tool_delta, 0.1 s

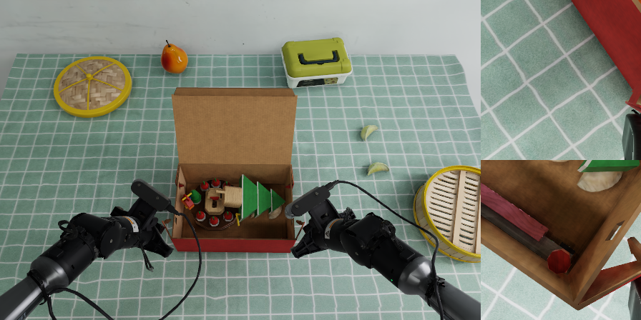R 146 758 237, -22 92 33, 83 0 56, 0. L -174 762 241, 24 92 33, 81 0 -59, 0. Camera 851, 0 88 47, 100 0 0

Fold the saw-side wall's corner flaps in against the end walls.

R500500500500500500500 L500501500500500500500
